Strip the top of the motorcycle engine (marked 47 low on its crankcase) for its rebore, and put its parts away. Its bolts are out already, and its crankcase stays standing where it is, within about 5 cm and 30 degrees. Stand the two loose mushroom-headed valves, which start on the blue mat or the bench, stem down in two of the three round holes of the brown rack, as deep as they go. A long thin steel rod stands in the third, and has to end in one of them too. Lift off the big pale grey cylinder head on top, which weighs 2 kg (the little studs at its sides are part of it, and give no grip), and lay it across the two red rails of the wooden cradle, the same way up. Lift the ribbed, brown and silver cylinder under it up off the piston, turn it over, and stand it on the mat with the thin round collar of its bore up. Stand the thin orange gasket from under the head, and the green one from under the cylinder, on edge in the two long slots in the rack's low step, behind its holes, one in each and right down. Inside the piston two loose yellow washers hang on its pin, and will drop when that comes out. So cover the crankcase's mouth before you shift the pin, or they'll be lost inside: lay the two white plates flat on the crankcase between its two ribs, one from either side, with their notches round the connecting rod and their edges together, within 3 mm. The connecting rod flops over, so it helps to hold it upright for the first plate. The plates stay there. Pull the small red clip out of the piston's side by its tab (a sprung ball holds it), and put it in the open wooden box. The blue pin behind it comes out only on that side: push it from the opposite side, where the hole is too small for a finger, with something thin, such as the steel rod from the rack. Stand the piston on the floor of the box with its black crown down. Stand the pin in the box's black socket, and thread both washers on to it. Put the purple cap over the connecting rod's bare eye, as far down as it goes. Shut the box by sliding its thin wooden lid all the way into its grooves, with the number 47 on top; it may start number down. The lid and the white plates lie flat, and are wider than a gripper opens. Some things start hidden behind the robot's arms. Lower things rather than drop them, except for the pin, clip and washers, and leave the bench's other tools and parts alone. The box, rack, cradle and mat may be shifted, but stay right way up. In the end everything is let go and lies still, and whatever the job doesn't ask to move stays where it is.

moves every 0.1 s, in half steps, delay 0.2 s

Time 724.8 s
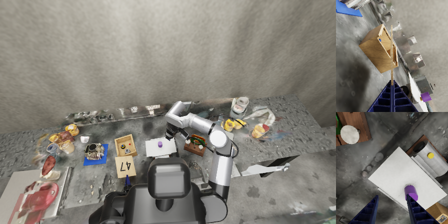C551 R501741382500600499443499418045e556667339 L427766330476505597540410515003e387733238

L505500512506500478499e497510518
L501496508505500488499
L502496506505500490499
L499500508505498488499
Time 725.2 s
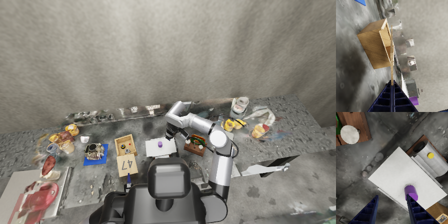C551 R501741382500600499443499418045e556667339 L429766333476506597522403511003e387736240

L501500508505498486499
L503500508505500484499
L501500508505500486499
L500498506502500494499
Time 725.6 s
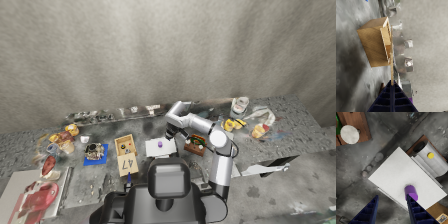C551 R501741382500600499443499418045e556667339 L430767334477506597512401509003e388737242

L498496504
L498494502
L496494502
L496494502
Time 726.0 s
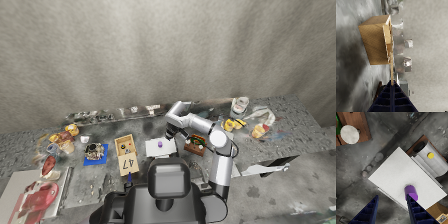C551 R501741382500600499443499418045e556667339 L430767335477506597508401508003e388737242

L496494502
L498494502
L498496502
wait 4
L498506506
L493510511502498502499
L493514509
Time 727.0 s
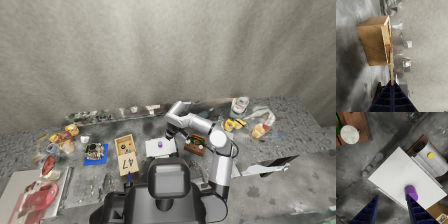C551 R501741382500600499443499418045e556667339 L430766335477505597508401507003e387738243

L495514508
L498516504
L500514502
L506510500
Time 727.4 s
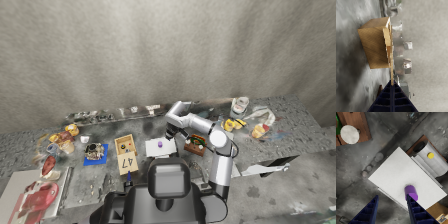C551 R501741382500600499443499418045e556667339 L429768337476504597509401506003e388739244

L510506503
L512506503
L510508503
L506510500500502494499
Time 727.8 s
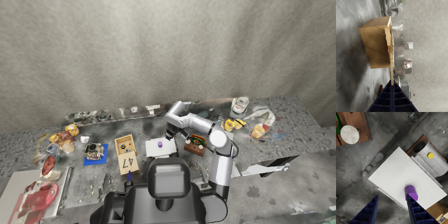C551 R501741382500600499443499418045e556667339 L429770337476504597509401506003e389740244

L504512498501502488499
L504512498503500488499
L502512498503500488499
L500508506503500492499
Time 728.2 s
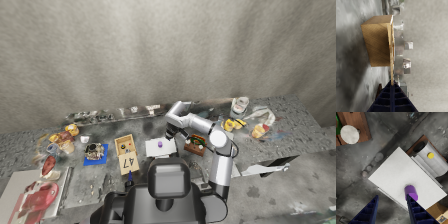C551 R501741382500600499443499418045e556667339 L430771338476504597504400505003e389741245

L495506514
L493504517
L495502516498498500499
L497502514
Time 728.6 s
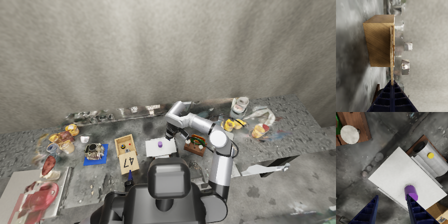C551 R501741382500600499443499418045e556667339 L429772340476503597499400503003e389742246

L499500508
L500500506
L499502508
L497502510
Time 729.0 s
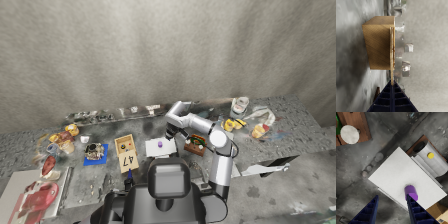C551 R501741382500600499443499418045e556667339 L428772342475504597499400503003e389742247

L497502510500498500498
L499500508
L500502504
hold
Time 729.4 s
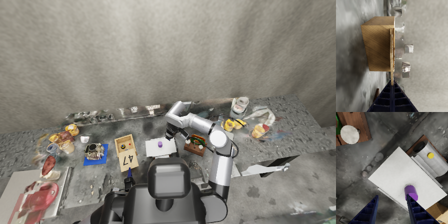C551 R501741382500600499443499418045e556667339 L428772344475503597499400503003e389743248

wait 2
L492502519
L487502539
L482500549
L482502551502500502499
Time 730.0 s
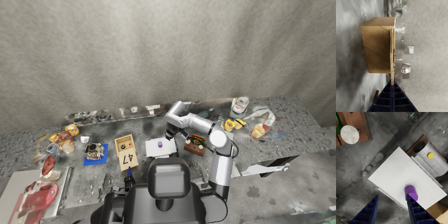C551 R501741382500600499443499418045e556667339 L427772346474504597499400503003e389743249

L482502549
L483500541
L485500533
L493500517
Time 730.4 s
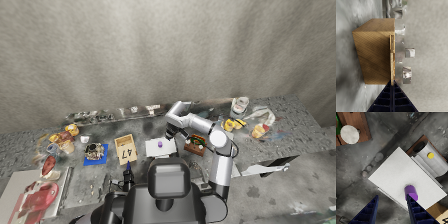C551 R501741382500600499443499418045e556667339 L423772356474503597499400503003e388744255

L493500515
L493500517
L493500517
L495500514
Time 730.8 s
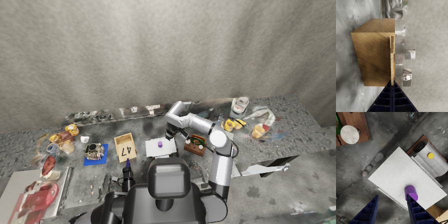C551 R501741382500600499443499418045e556667339 L422772361474503597499400503003e387744258

L495500512
L495500510
L495500510
L495500510
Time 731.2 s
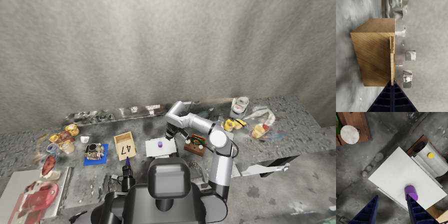C551 R501741382500600499443499418045e556667339 L421772363474503597499400503003e387745259

L495500510
L496500506
hold
hold
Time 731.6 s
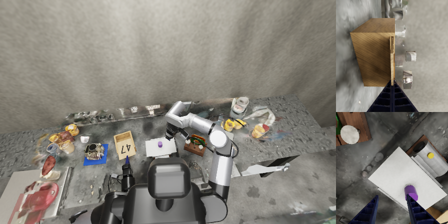C551 R501741382500600499443499418045e556667339 L420772365474503597500400503003e386745260

hold
L498502500502500500515
L500504500502500500515
L505502490496500500510
L510500481492500497500
L510500475490500495500
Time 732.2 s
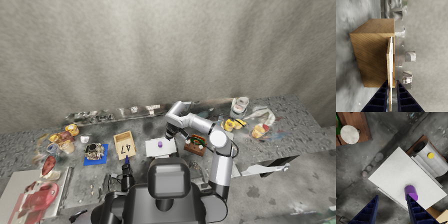C551 R501741382500600499443499418045e556667339 L420772365474502597500400502015e386744260

L512502473490500495500
L507502483494500498485
L505504492496502498485
L502504496498502500495
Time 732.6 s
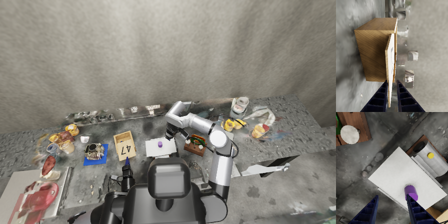C551 R501741382500600499443499418045e556667339 L421772361474507596498400507016e386743258

L502504496
L502504496
L502504496
L497502510
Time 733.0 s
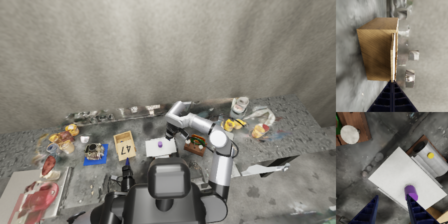C551 R501741382500600499443499418045e556667339 L421772361474509596497400508003e385743258

L492502521
L487500531
L485498533
L483498533
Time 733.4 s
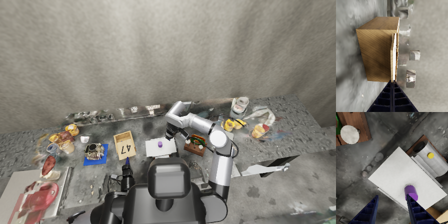C551 R501741382500600499443499418045e556667339 L421772363475509596497400509003e385742259

L483498531
L488498519
L491498517
L490498521
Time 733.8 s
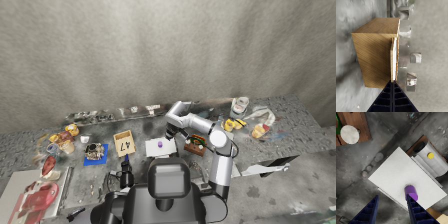C551 R501741382500600499443499418045e556667339 L419773368475510596497400509003e384742262

L488496523
L491496513
L493498511
L493498511
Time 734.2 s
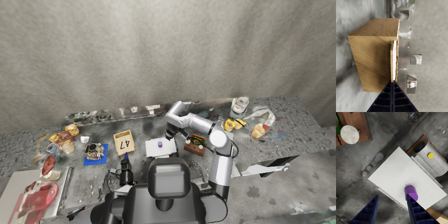C551 R501741382500600499443499418045e556667339 L417772372475510596497400509003e384742265

L493498513
L493498511
L491498511
L491498511
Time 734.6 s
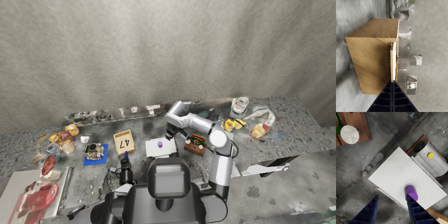C551 R501741382500600499443499418045e556667339 L417772374475509596497400509003e384742266

L493498509
L496498506
L496498504
L496498504
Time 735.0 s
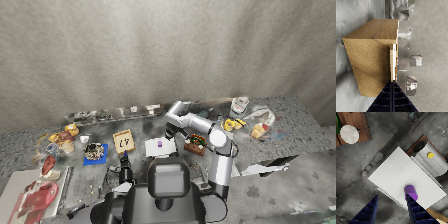C551 R501741382500600499443499418045e556667339 L416772375475509596497400509003e383742267

L496498504
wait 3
L500502500500498500514
L500504500500498500512
L504502494500500500508
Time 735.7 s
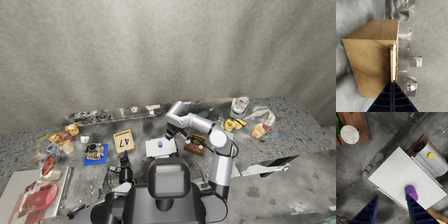C551 R501741382500600499443499418045e556667339 L416772376475509596497400509003e383742267

L507500489
L509502485
L507504489
L507504489
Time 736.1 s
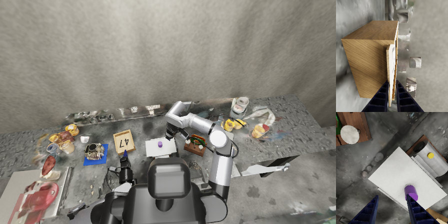C551 R501741382500600499443499418045e556667339 L415772375474509596497400508013e384742266

L509504487
L509504487
L509504487
L509504491
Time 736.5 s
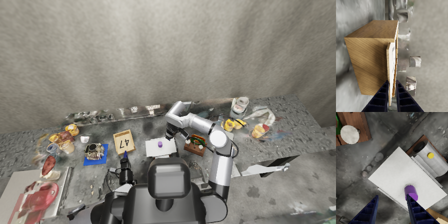C551 R501741382500600499443499418045e556667339 L416772373474509596497400508013e384742265

L507504493500502500487
L506504494500502500487
L504504496
L506502496
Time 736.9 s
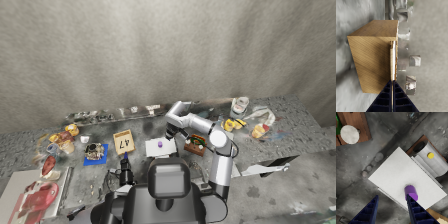C551 R501741382500600499443499418045e556667339 L416772372474508596497400508004e384742265

L506502496
L504502498
hold
hold
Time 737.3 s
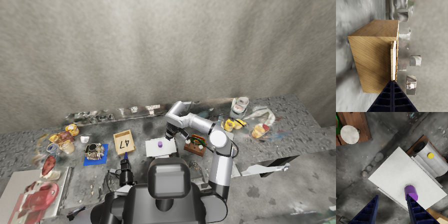C551 R501741382500600499443499418045e556667339 L417773372474509596497400508003e384742264

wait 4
L500500500500500500515
L500500500500500500515
L498500500500498500510
hold
hold
